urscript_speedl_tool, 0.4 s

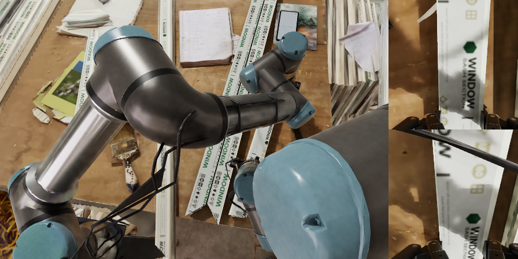R 127 841 246, 16 89 42, -93 0 36, 51. L 240 839 534, 7 98 16, -93 0 37, 51. Camera 866, -8 91 42, 100 9 0

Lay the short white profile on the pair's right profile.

speedl(in_tool([-0.028, 0.000, -0.056, 0.00, 0.00, 0.00]), a=5) # right
rq_move(221) # right
speedl(in_tool([-0.010, 0.002, -0.062, 0.00, 0.00, 0.00]), a=5) # left
rq_move(223) # left
